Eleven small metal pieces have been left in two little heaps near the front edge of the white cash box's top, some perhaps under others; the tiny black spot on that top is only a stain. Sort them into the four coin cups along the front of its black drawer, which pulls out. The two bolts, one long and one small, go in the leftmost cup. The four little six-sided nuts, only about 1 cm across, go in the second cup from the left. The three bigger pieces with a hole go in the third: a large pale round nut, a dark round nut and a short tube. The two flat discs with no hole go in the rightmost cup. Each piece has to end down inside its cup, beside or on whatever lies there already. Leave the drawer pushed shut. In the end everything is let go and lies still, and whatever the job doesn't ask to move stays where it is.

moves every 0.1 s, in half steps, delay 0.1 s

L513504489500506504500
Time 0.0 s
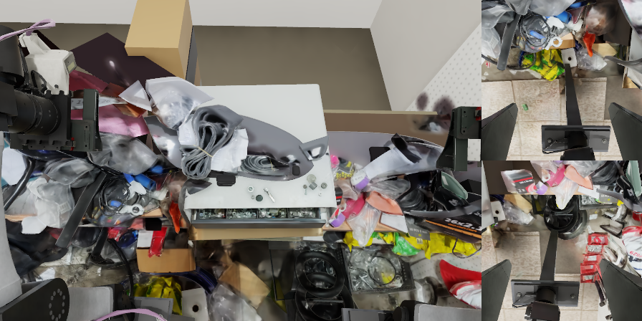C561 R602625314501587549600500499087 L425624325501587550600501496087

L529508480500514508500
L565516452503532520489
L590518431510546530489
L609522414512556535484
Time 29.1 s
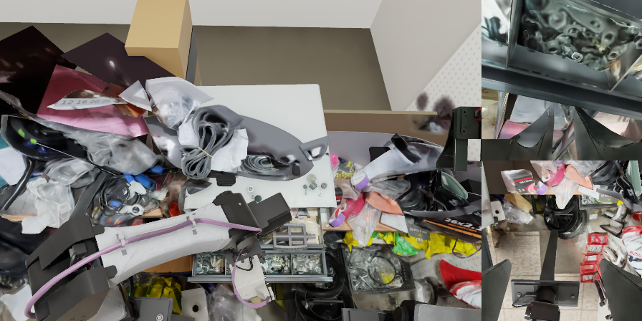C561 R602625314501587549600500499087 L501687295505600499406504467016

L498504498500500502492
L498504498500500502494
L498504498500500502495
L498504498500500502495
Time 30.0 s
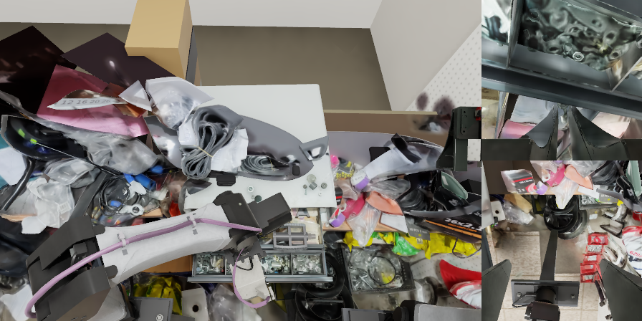C561 R602625314501587549600500499087 L501687296504600499406504467010

L506448500
L512434503504500492500
L512434503504500492500
L512434505505500490500
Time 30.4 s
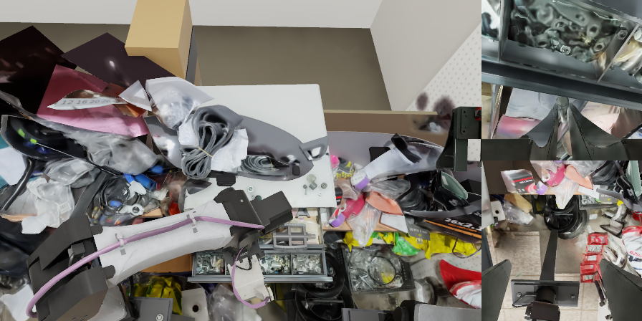C561 R602625314501587549600500499087 L499684295500600496406499467010

L514444507507498488500
L517452509507498486500
L523452511509500483500
L523452511509500483500
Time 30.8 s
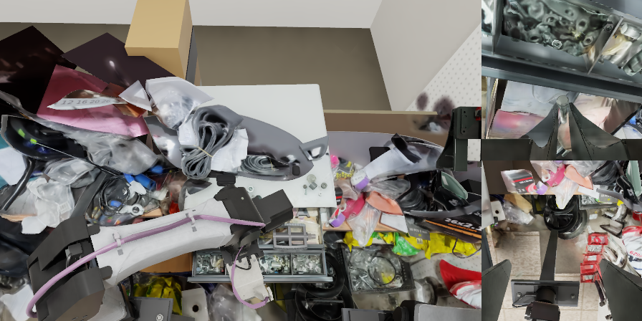C561 R602625314501587549600500499087 L498682294497600495406496467010

L523452511509500483500
L523454511507500484500
L521460509507500486500
L512476503503500490500
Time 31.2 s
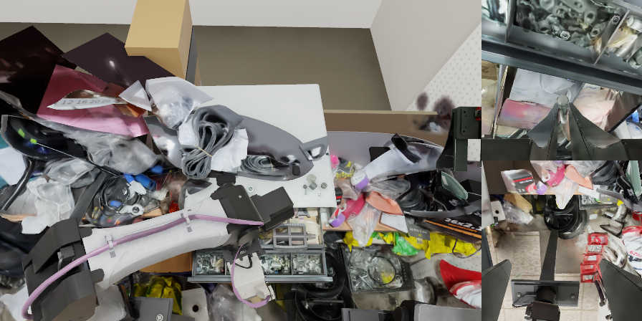C561 R602625314501587549600500499087 L499679295502600498406501466010

L504490500
hold
hold
hold
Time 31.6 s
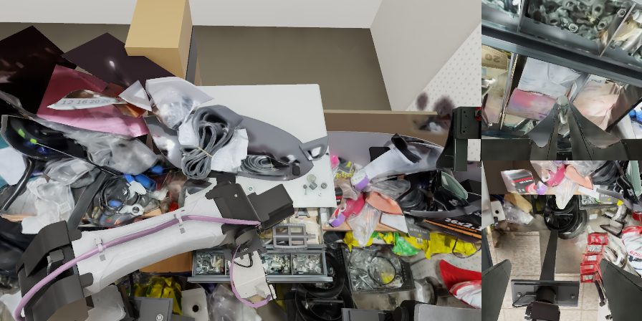C561 R602625314501587549600500499087 L500677295504600499406504466010

L498492492498500500500
L491482484496500500500
L471484452480500505500
L458492422468500508500
L455516404461500510500
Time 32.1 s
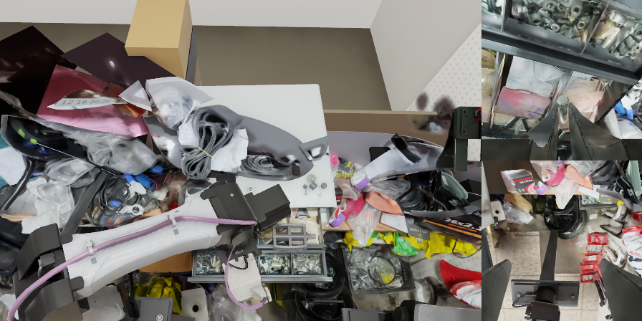C561 R602625314501587549600500499087 L496674292501600495406499466010

L452540398457498510500
L462568424464498510500
L477580453476498507500
L493570474486500505500
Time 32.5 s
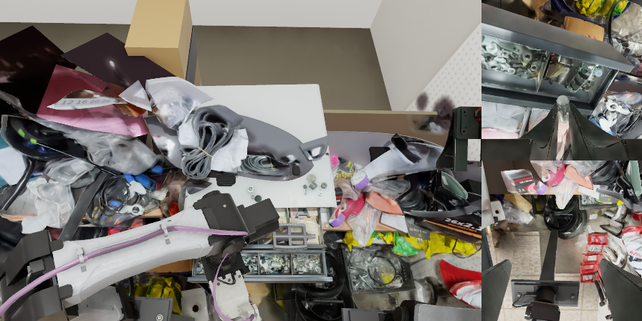C561 R602625314501587549600500499087 L490679281497598479407490466010

L491558480490500507500
L487544481490500509500
L485534481490500509500
L487528483490502509514
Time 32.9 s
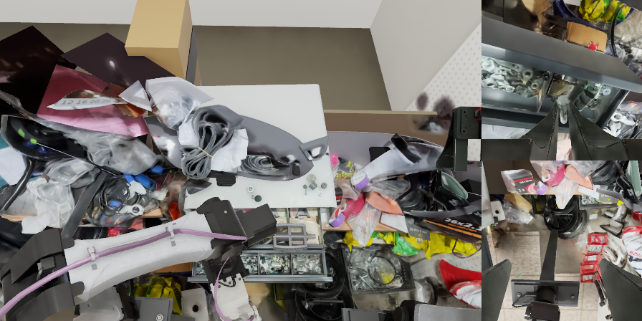C561 R602625314501587549600500499087 L490684280499597478407491466010

L487528483490502509505
L487528483490502509500
L487528483490502509495
L491520486492502506500
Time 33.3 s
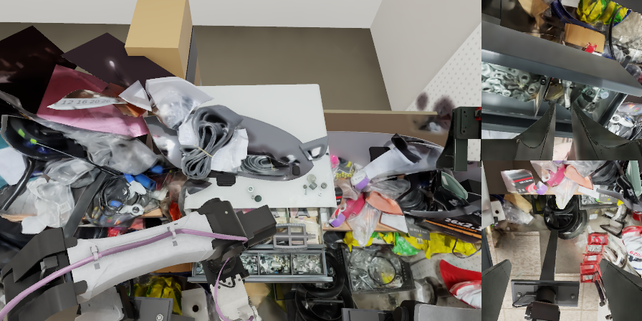C561 R602625314501587549600500499087 L489685279497597476407489466015

L498510492
L500504496
L500484498
L502464498502500498500
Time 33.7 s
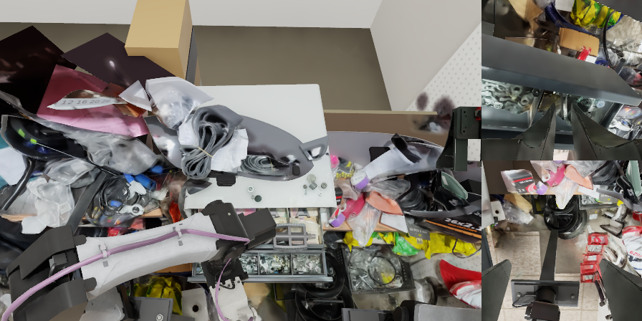C561 R602625314501587549600500499087 L489687278495596473407486466014

L504414502506492496500
L512366507510484491500
L538348538519462489500
L556358563526444491500
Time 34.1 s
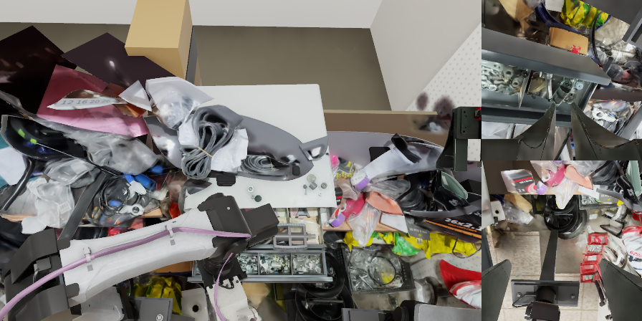C561 R602625314501587549600500499087 L488675277493596472409483463014

L576398602532422496513
L585436630532406504513
L584456644534398508508
L576460642534398508500
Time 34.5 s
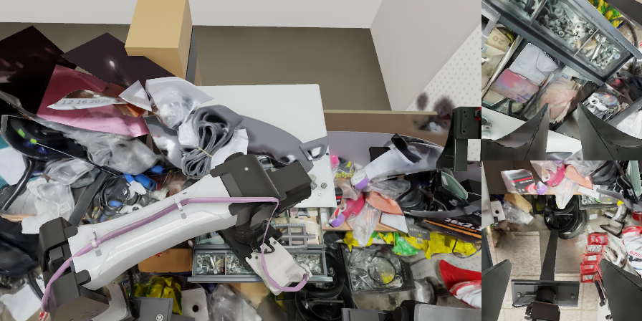C561 R602625314501587549600500499087 L503659291504599485426493433027

L556474615530414504500
L537490594526430503500
L511506561518454505500
L500514542514472503500
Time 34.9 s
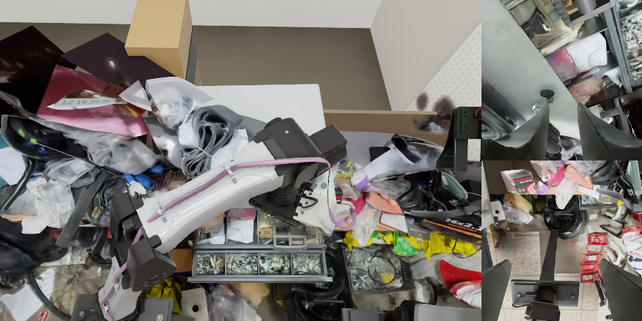C561 R602625314501587549600500499087 L515658307505600497457500410027

L492506529512482501500
L487500523510488503500
L483492519508490504500
L485490521508492502500
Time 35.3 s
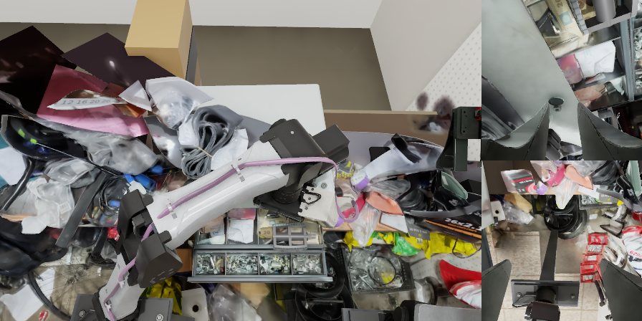C561 R602625314501587549600500499087 L516661309504600500463502407027

L487490521508492502500
L487490519508494502500
L489490517506494502500
L493490510504496502500
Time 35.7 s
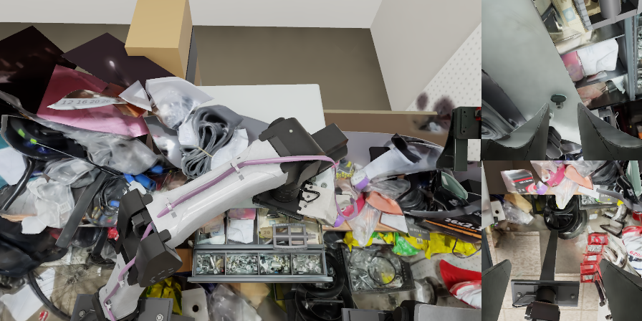C561 R602625314501587549600500499087 L515660310503600501465503406027

L496492506
L502492504
L502492502
L502494502
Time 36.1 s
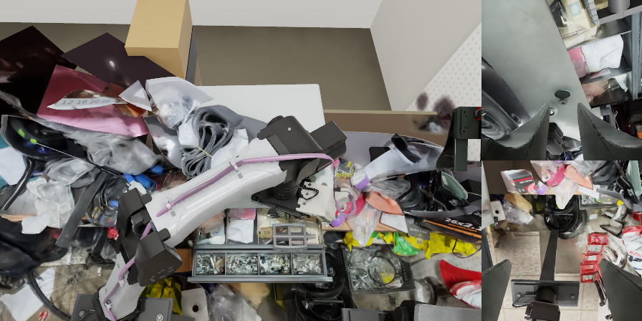C561 R602625314501587549600500499087 L514660311503600503466504406027

hold
hold
hold
hold
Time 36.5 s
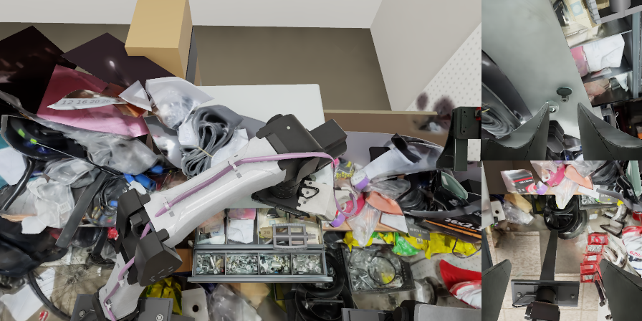C561 R602625314501587549600500499087 L515659312504600504467505406027

hold
L496510498
L492516496498502502500
L490524495
L492522496
L494518496
L494516496
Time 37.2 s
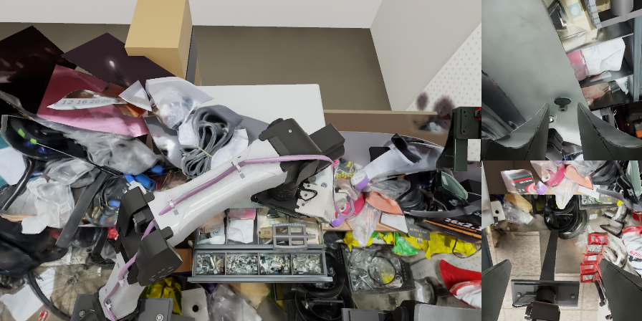C561 R602625314501587549600500499087 L514663312502600502467503406027

L494512496
L494512496
L494512496
L494512496
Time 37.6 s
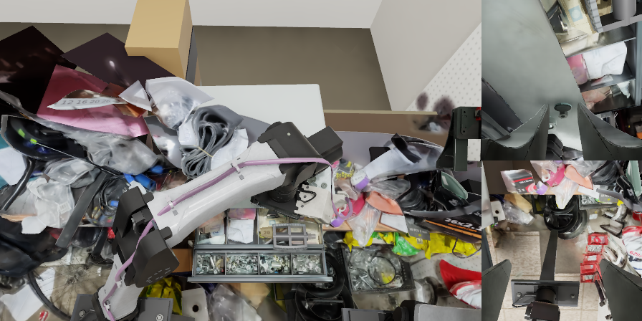C561 R602625314501587549600500499087 L514664312503600503467504406027

L494512496
L494512496
L494512496
L494512496
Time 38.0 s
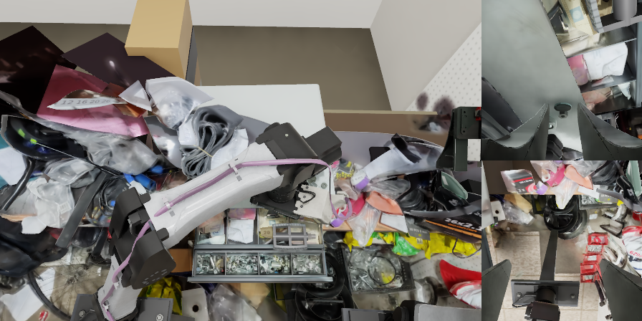C561 R602625314501587549600500499087 L514664312504600504467505406027

L496512496
L496512496
L496512496
L494512498
L496512496
L496512498
L496512498
L498508498
L500504498498500504500
L500504498500500502494
L504504500500500502494
L500504498498500502489
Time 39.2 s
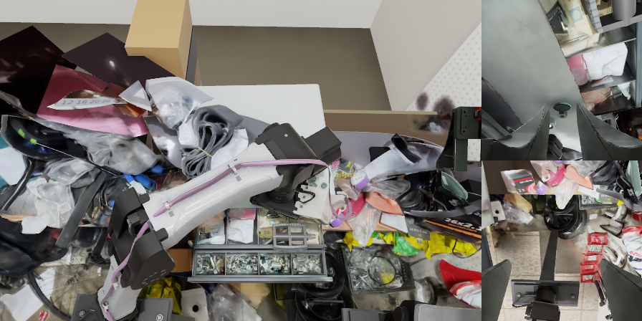C561 R602625314501587549600500499087 L514664311504600503467505406024

L502504500500500502489
L502504500500502502490
L504504502500500502492
L504504502500500502495
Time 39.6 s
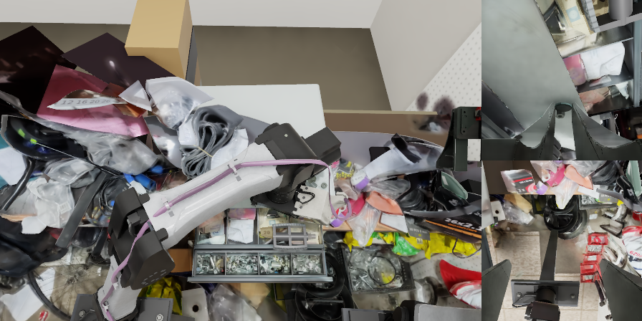C561 R602625314501587549600500499087 L514664311504600503467504406015

L504504502500500502495
L506496502502500500504
L510488503
L508476504
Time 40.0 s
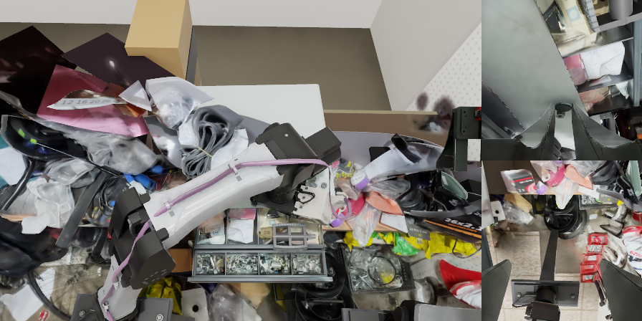C561 R602625314501587549600500499087 L514664311503600502467503406015

L506464504
L506456500504500494500
L506454498504500494500
L506466498502500494500
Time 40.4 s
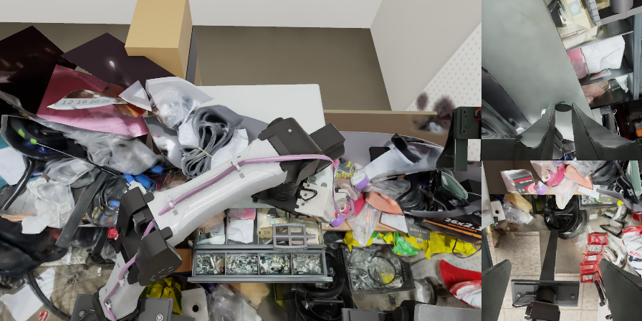C561 R602625314501587549600500499087 L514661312501600503467503406015

L508478500502500494500
L506486500502500494500
L506488500
L506486498
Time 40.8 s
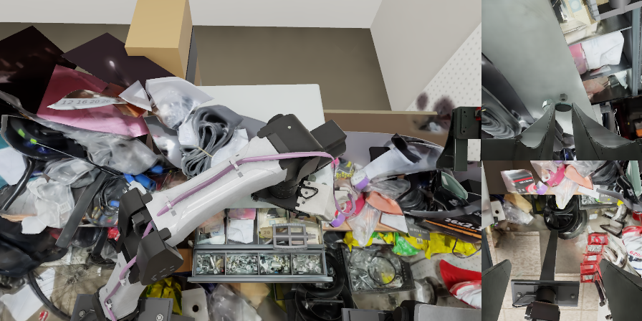C561 R602625314501587549600500499087 L514659312502600503467504406015

L504486496
L504486498
L504488500
L502488500
L502490500
L500492498
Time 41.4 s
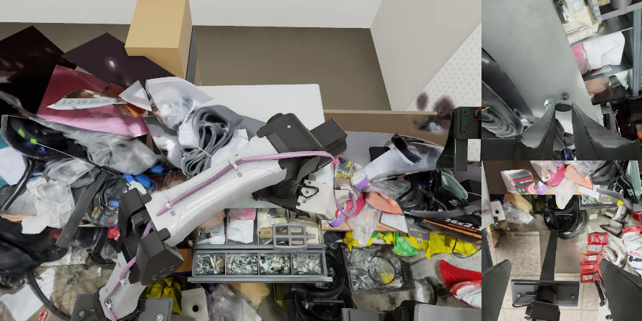C561 R602625314501587549600500499087 L514659312503600504467504406015

L500492498
L500494498
L500494498
L500494498
L500494498
L500494498
L500494498
L500496498
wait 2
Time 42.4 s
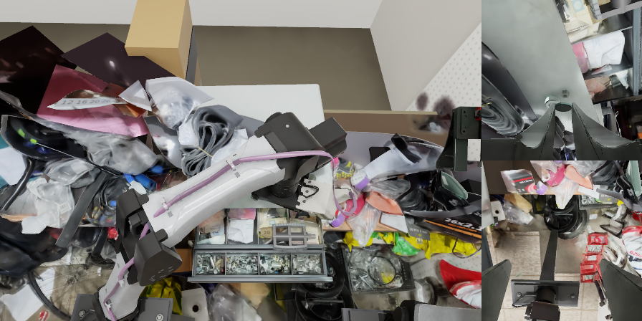C561 R602625314501587549600500499087 L514658312504600504467505406015

hold
hold
L509500485500496496500
L517498473504492492500
L539500438507484484500
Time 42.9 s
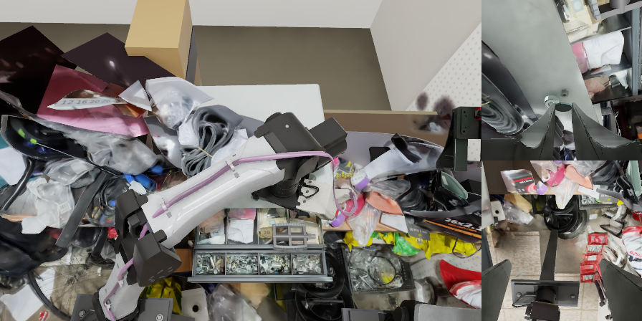C561 R602625314501587549600500499087 L515657311505600505467506406015

L555506409509476477500
L570520388507470480500
L574534386505466482500
L572558396507464486500
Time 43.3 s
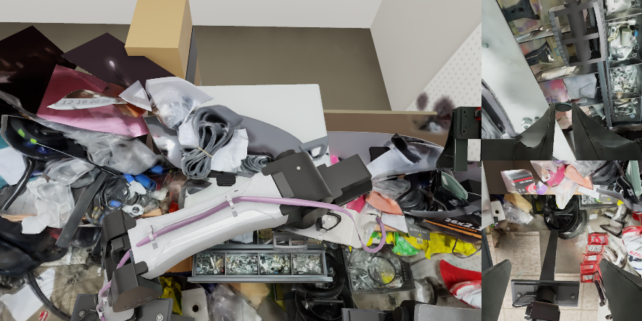C561 R602625314501587549600500499087 L527656296521597511474516405015

L567576404507464488500
L539600444506470496500
L515624477504476502500
L492624504503482510500
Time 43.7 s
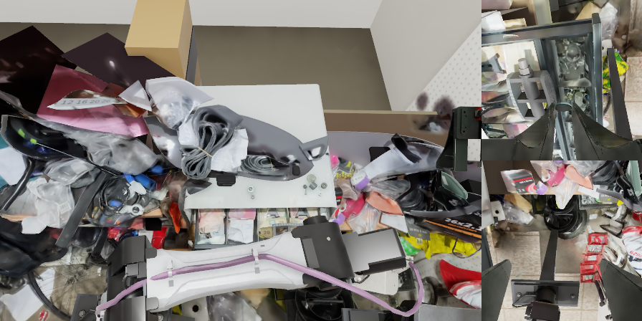C561 R602625314501587549600500499087 L541666279531594516487521403015

L485610515503488512500
L489588515503492512500
L487578513503494512500
L487564513503494514500
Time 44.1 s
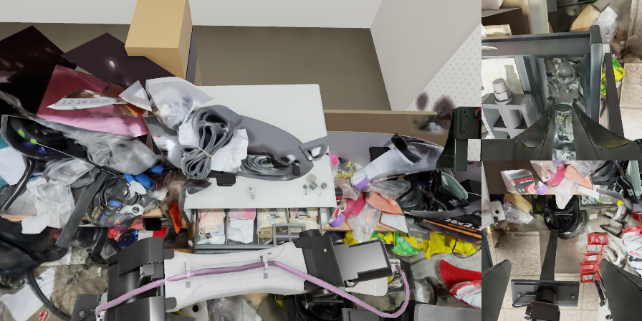C561 R602625314501587549600500499087 L541677279531593518491521403015

L485554511501496514500
L487548511501496512514
L487546511503496512505
L487544511503496512500
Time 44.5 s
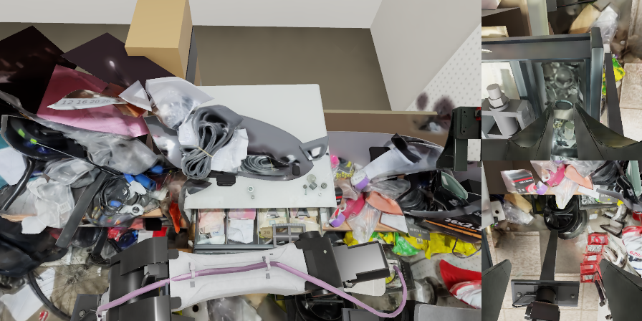C561 R602625314501587549600500499087 L541679279531593518491521403022

L487544511503496512500
L489538511501496510500
L492522508500496506500
L496508506
